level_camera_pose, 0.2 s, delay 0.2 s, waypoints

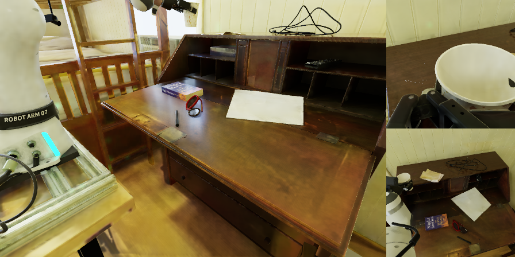R 0 -52 1140, 86 36 35, 38 -1 -93, 79. Camera 299, -1 49 87, 100 3 0
R500487535586536535538499407079

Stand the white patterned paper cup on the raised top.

R509489554586538535538500408079
